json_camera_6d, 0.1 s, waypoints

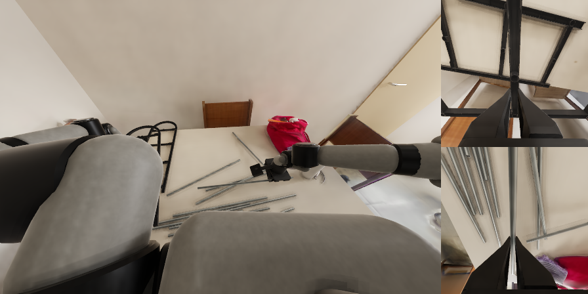R 227 147 558, -1 69 73, -12 -72 68, 8. L -437 53 602, -2 68 73, 30 70 -65, 12. Base. Camera 599, 2 -69 -72
{"right": {"position": [0.227, 0.147, 0.558], "rotation": [-0.993, 0.080, -0.089, -0.119, -0.721, 0.683], "gripper": 0.008}, "left": {"position": [-0.437, 0.053, 0.602], "rotation": [0.954, -0.208, 0.216, 0.299, 0.699, -0.650], "gripper": 0.012}, "base": [0.000, 0.000, 0.000]}

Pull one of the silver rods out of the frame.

{"right": {"position": [0.228, 0.146, 0.559], "rotation": [-0.993, 0.080, -0.086, -0.117, -0.713, 0.691], "gripper": 0.000}, "left": {"position": [-0.437, 0.052, 0.602], "rotation": [0.957, -0.207, 0.203, 0.290, 0.707, -0.645], "gripper": 0.000}, "base": [0.002, 0.005, -0.009]}
